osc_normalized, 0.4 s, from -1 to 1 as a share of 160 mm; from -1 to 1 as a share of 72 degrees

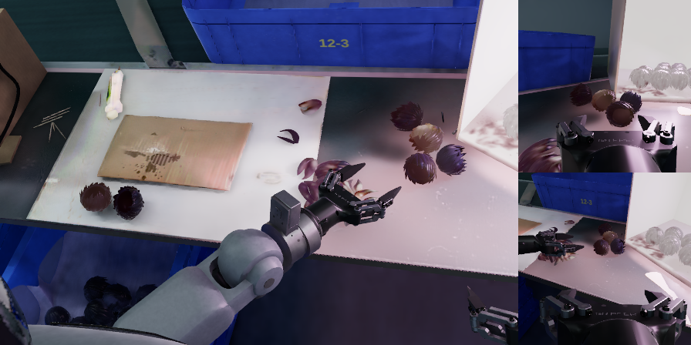R 299 -336 154, 78 24 -58, 28 -96 -1, 102. L 517 -166 69, 73 -63 -27, -64 -77 8, 81. Camera -5 -186 858, 54 25 -81, 15 -97 -20

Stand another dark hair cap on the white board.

[0.000, 0.000, 0.000, 0.000, 0.000, 0.000, -1.00, 0.056, -0.173, -0.117, 0.055, -0.015, -0.025, -0.62]
